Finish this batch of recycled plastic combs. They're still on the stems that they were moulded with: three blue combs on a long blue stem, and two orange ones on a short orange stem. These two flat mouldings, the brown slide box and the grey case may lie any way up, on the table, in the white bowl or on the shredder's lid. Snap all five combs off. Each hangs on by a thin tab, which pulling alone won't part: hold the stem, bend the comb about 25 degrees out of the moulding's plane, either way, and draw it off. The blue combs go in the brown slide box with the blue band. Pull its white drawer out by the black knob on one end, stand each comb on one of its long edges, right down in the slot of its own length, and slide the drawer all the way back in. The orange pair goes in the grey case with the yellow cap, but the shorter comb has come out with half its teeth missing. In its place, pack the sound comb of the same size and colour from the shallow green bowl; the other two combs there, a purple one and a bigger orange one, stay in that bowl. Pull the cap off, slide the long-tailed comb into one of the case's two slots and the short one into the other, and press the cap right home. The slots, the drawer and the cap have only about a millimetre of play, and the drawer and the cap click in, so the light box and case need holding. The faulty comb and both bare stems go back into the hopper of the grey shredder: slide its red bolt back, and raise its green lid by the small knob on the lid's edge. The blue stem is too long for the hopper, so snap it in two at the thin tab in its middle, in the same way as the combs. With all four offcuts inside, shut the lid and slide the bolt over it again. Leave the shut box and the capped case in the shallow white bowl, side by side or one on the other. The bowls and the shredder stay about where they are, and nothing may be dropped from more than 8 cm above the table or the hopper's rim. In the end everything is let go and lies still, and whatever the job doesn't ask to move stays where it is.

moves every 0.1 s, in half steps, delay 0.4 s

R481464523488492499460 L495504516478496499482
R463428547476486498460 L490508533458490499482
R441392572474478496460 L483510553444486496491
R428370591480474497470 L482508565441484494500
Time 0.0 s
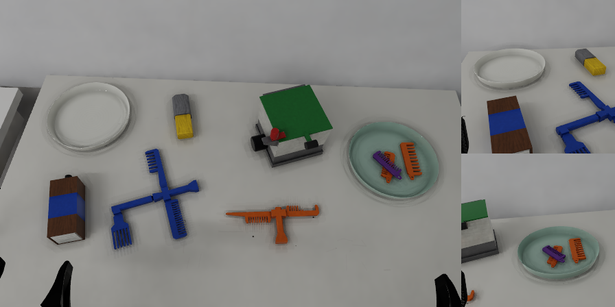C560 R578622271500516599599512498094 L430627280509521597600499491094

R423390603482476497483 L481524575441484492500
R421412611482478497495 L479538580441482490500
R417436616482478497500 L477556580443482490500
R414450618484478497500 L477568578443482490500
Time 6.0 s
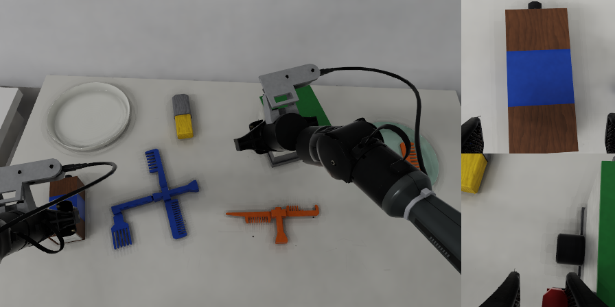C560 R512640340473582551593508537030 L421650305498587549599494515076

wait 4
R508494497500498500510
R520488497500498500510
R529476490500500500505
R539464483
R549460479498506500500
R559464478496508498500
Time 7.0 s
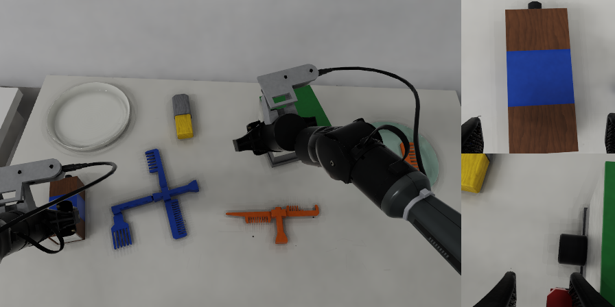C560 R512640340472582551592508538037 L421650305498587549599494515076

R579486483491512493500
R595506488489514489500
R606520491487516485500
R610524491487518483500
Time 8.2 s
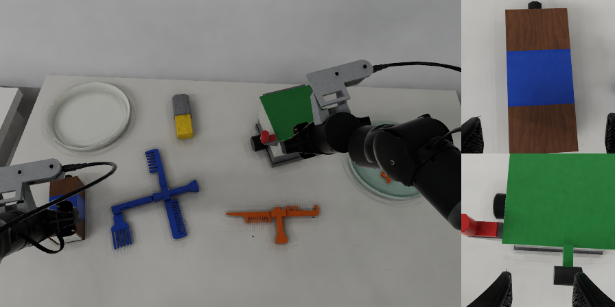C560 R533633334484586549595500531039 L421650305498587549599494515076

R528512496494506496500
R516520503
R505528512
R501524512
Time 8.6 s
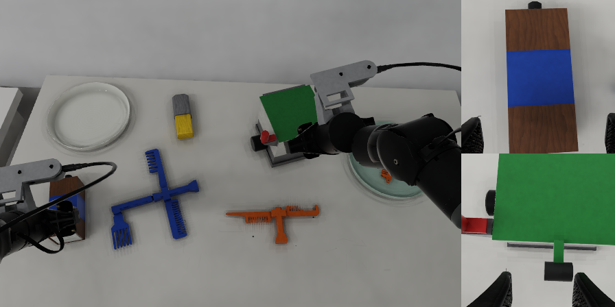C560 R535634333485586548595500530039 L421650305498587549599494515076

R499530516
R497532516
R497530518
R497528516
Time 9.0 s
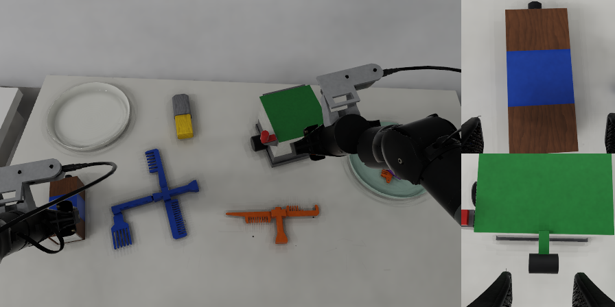C560 R537636333487588547596499528039 L421650305498587549599494515076

R497524516
R497522514
R497522514
R497520514
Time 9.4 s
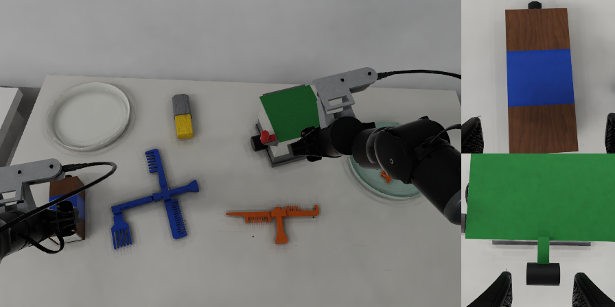C560 R537639335487588546596499528039 L421650305498587549599494515076

R499516512
R499510508
R498506506
R498504506
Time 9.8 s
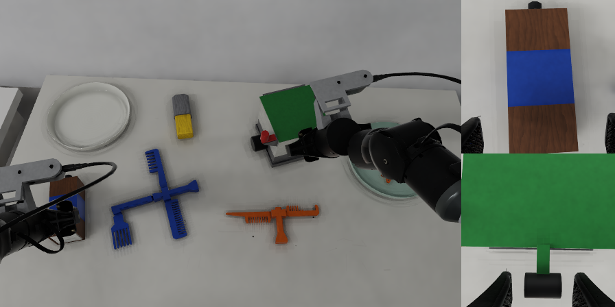C560 R537642336487588546596499528039 L421650305498587549599494515076

R498504506
R498504506
R500504506
R500502504
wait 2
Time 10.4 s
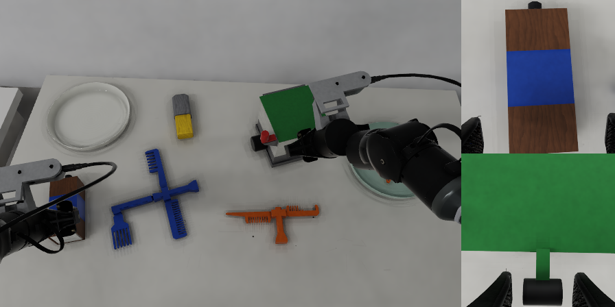C560 R536644337487588546596499528039 L421650305498587549599494515076

hold
R500498500500500500460
R500500500500500500460
R500500500500500500476
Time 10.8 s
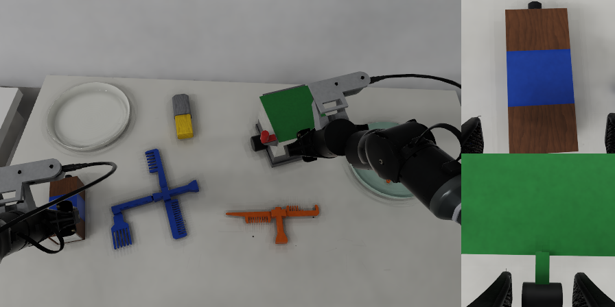C560 R536644337487588546596499528039 L421650305498587549599494515076

R500498502500500500479
R500500500500500500479
R500498500500500500479
R500476504506500502490
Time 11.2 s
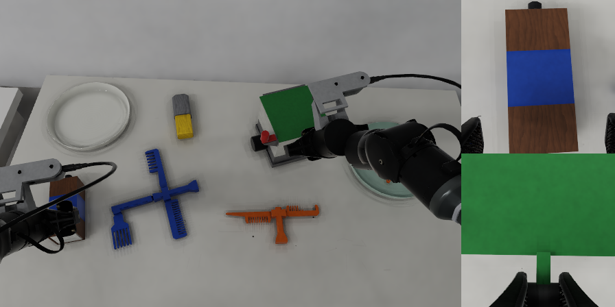C560 R536644337487588546596499528022 L421650305498587549599494515076

R498454506512500503490
R497438510516500505490
R495424514518500507490
R493418520520500507490
R492414527522500507490
R488412535525500508490
R487412541527500508490
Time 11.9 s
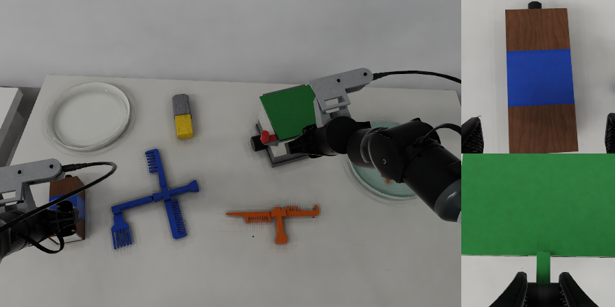C560 R536641338487586549596499528022 L421650305498587549599494515076

R485418545525500508490
R485428547524500506490
R483438549522500507490
R483444549520500507490
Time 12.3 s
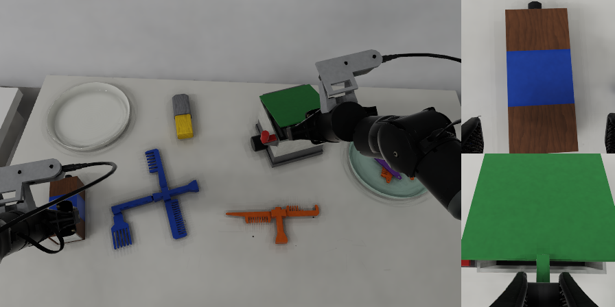C560 R535631340485582555596499528022 L421650305498587549599494515076

R483450551520500507490
R483456553518500507490
R482460555518500507490
R482462557518500505490
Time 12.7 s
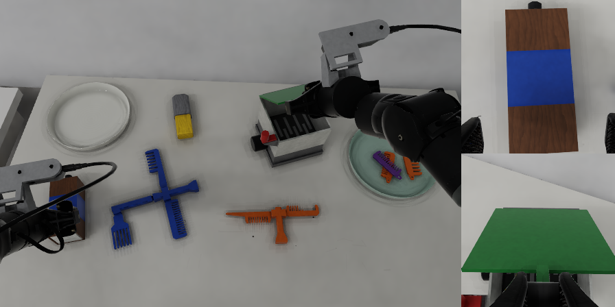C560 R533620348482574564596499528022 L421650305498587549599494515076

R482468559520500507490
R480472559518500507490
R487480541514500505490
R488486537512500503490
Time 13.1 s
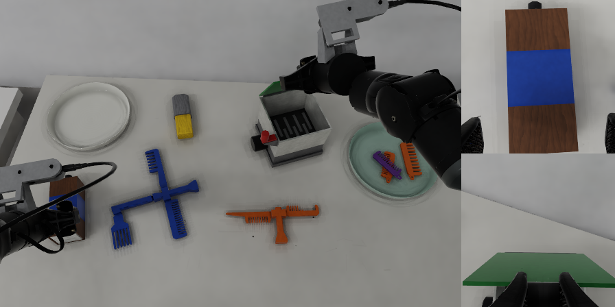C560 R531613357480568571596499528022 L421650305498587549599494515076

R488488535512500503490
R488488535510500503490
R490490531510500503490
R492492525508500503490
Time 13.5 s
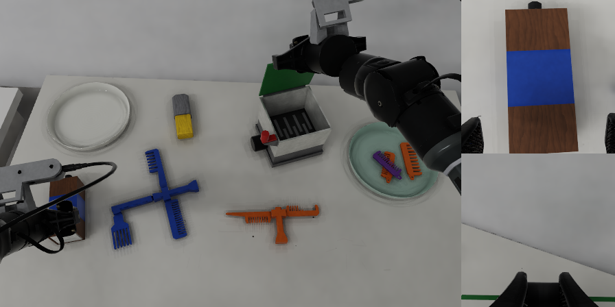C560 R528610365478561576596499528022 L421650305498587549599494515076

R493492520508500503490
R493494516506500502490
R493494516506500502490
R493492516506500502490
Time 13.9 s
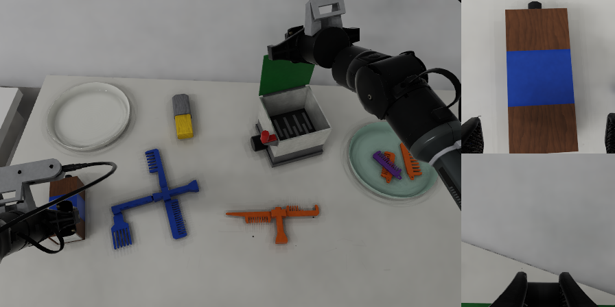C560 R526610371477556579596499528022 L421650305498587549599494515076

R495492512
R496492506
R498492502
R498492498
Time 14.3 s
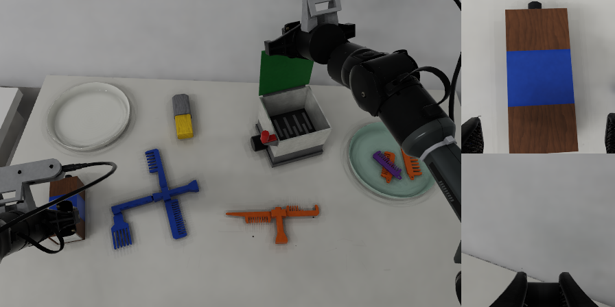C560 R525610374477554581596499528022 L421650305498587549599494515076

R500492498
R500492498
R500492498
R500492498
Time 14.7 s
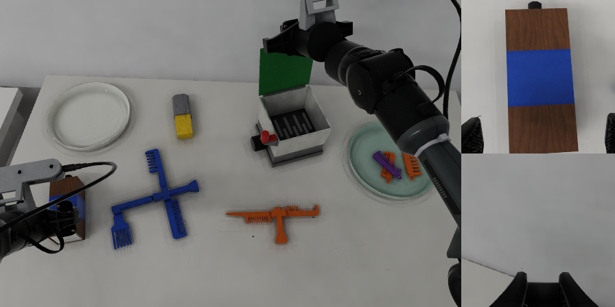C560 R525610376477553582596499528022 L421650305498587549599494515076

R500492498
R500494498
R500494498
R500494498
R500494498
R500494498
R500496498
R500496498
R500494498
R500496500
hold
R498496500
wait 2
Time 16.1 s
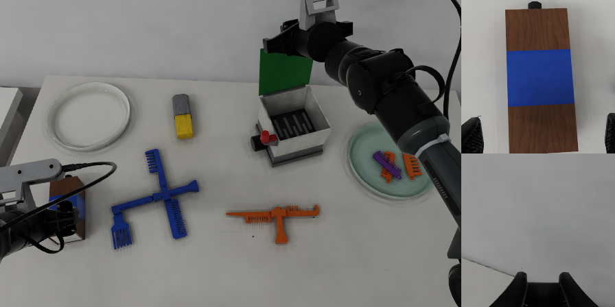C560 R525610376477553582596499528022 L421650305498587549599494515076

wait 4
R500496500502500502521
R500498500502500502521
R500498500502500500516
R498492500
R498488500
R498490500
R498492500
R505482478 L502512500488498501500
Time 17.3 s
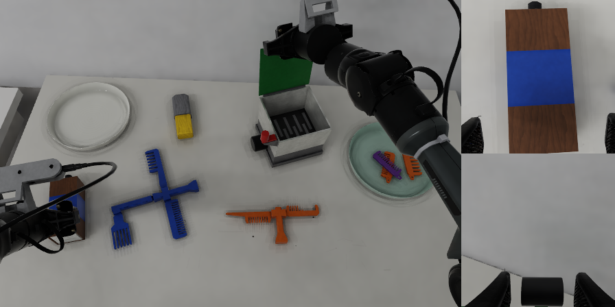C560 R525611376477554581596499528041 L421650305498587549599494515076

R511472455 L502522498478498501500
R509474461 L500520496480498503500
R506476472 L502524494478502505500
R506486476 L501526492474502504500
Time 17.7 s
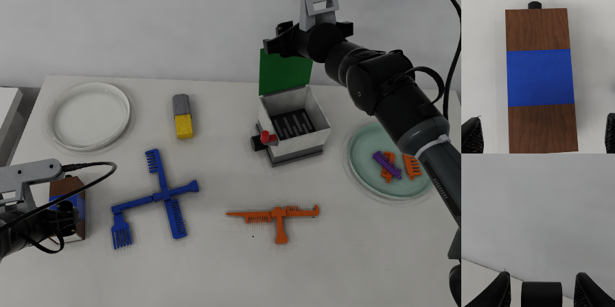C560 R525610375477553582596499528041 L421650305498587549599493516076

R505502484 L501526492476502504500
R501508492 L501524490478500503500
R500510500 L499526490484500503500
R498514502 L497530492488502503500
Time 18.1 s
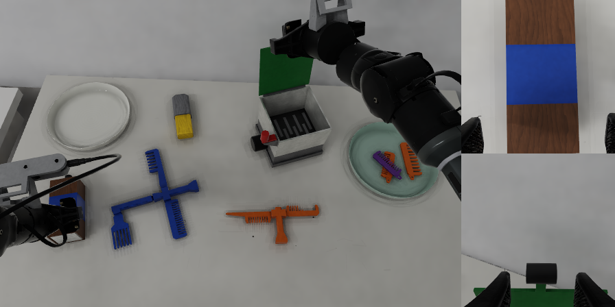C560 R527604369477551583596499528041 L421652305497592540598496518076

R498514502 L497534492492502503500
R498512502 L500534494494504502500
R498512502 L499534492496504502500
R500512502 L499528486494504502500
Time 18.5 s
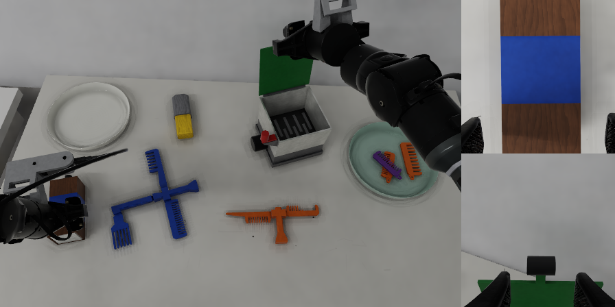C560 R528603368477551583596499528041 L422656305496595532598497520076

R500510502 L499526486494502502500
R500508502 L499526486494502502500
R500508502 L499528486494502502500
R500506502 L499528484494504502500
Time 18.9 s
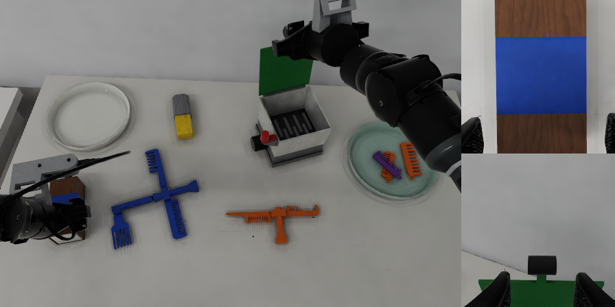C560 R527603368477551583596499528041 L422659306496595532598497520076

L499524484494504502500
L501520484494504502500
L499514486494504502500
L499512484494504502500
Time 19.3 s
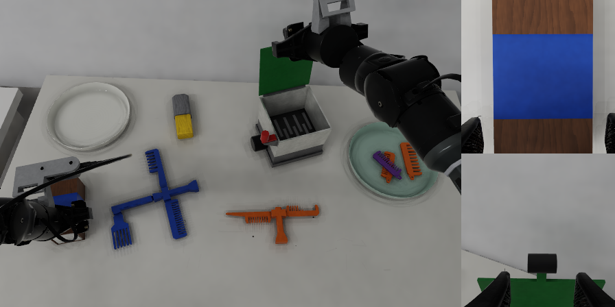C560 R527604368477552582596499528041 L422662306496595531598497520076

L499512484494504502500
L499512484494504502500
L499510488496502502500
L499506492
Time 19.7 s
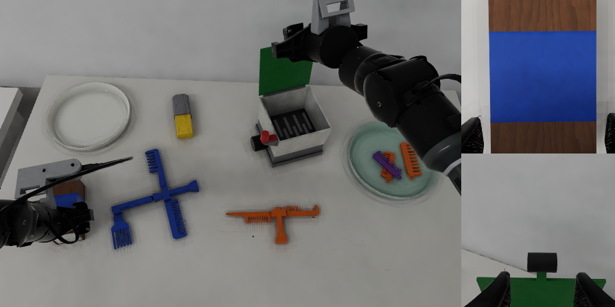C560 R527604368477552582596499528041 L422663306496595531598497520076

L500502496
hold
hold
hold
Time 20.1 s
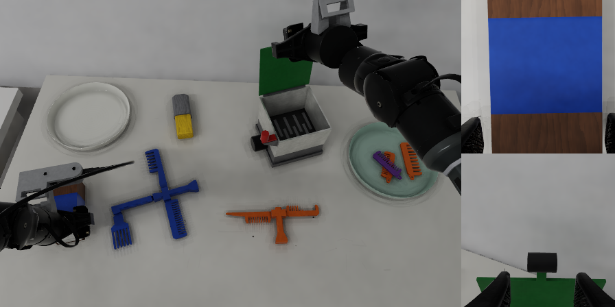C560 R527604368477552582596499528041 L422664305496595530598499519076

L502500500500500500460
L500500500500500500460
L500500500500500500460
L500500500500500500460
L500500500500500500460
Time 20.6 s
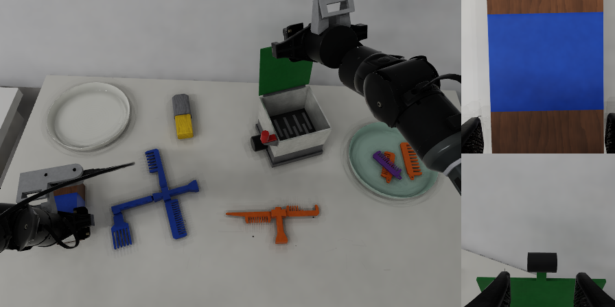C560 R527604368477552582596499528041 L422664304496595530598499519068

L500500500500500500460
R480510469493484488500 L500480498500502500490
R462520438488470477500 L500458498
R438536408484456469500 L506440496500518502490
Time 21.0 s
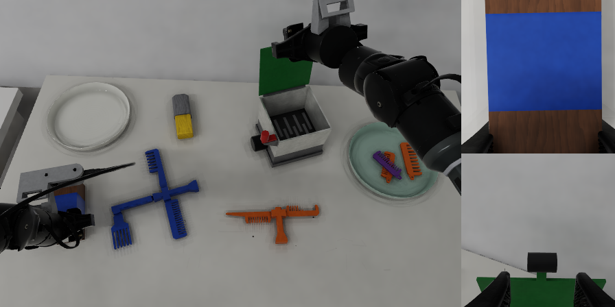C560 R527604368477552582596499528041 L422664304496595530598499519052

R423542393482448469500 L512428499502530500490
R417552389482446473500 L518432499504544500490
R417558391480444477500 L522442495504552498490
R417566393479446481500 L523454490504556498490
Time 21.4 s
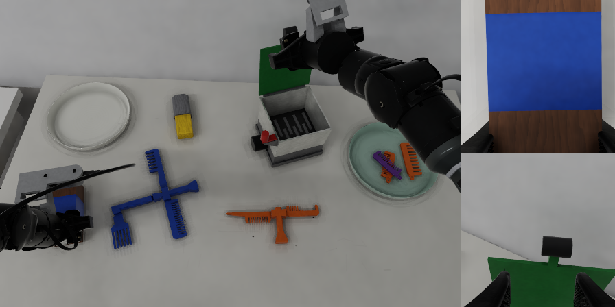C560 R525607363474557578593492537041 L422662303495596528599500516052

R417568393479444483500 L525460490504558498490
R414574385479442487500 L527466488504562500490
R410580380477440489500 L527472488504564500490
R412584378476440494500 L527478486504564500490
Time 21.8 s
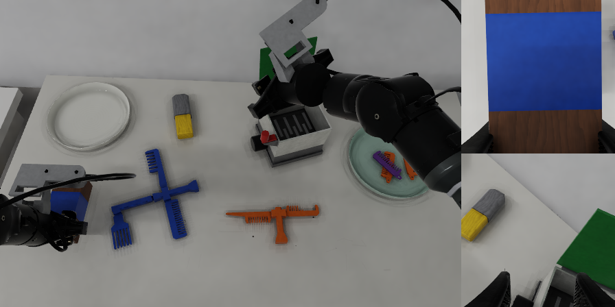C560 R512614347463567564575481564041 L424654301502596528600500491052

R416584377474442494500 L527484486504560498490
R417592373472440496500 L527490482504562496490
R419598367470438498500 L527498478502562496490
R423596365470438502500 L526506472502562494490
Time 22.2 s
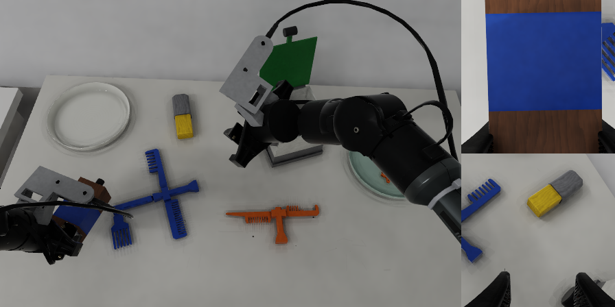C560 R499623332452575546549479585041 L427651297511596525590501456052

R427592365468440504500 L528510468500560494490
R438580374470444504500 L528514464497558492490
R446570379470450506500 L528518464495558492490
R461552394470460506500 L526520462493554490490
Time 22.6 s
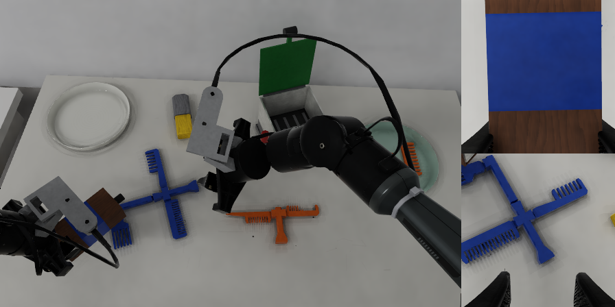C560 R487635316444579525519483597041 L430650294517596521568504427052

R470536408472468508500 L527522460491548489490
R481518425472478506500 L526518466491536489490
R488508437472484506500 L524512472491524487490
R492504440472488504500 L521506481491512487490
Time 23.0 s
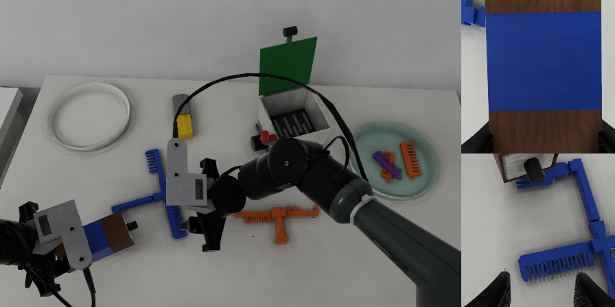C560 R478648303441580506493487599041 L431653290522596516539506408052

R492498444474488504500 L521502485491504487490
R492496446474490506500 L521502485491500489490
R494496446474490506500 L521500485489498489490
R495496452478490503500 L521500487489498489490
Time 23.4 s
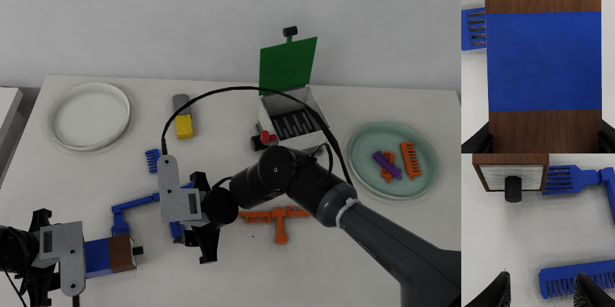C560 R476652300440580501486488598041 L432656286524596510519506402052

R499500460482492501500 L519500487491496489490
R502502470486494499500 L517512491493496488490
R503502480492496501500 L512524495495498492490
R503502490 L506532496
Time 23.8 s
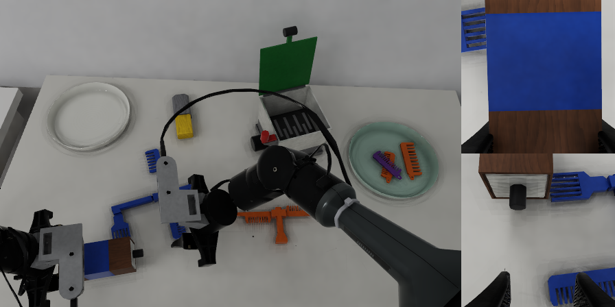C560 R475651298438579497485492598041 L432656286525596509517505402052

R502502494 L502536500
L500536502
L500536502
L500524500
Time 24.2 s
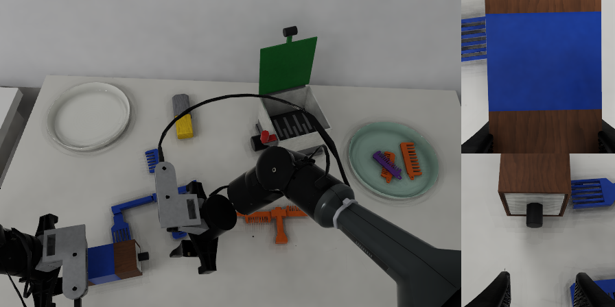C560 R474651294438578490482498598041 L434658284529595506519500402052

L500512500
L502504500
hold
hold
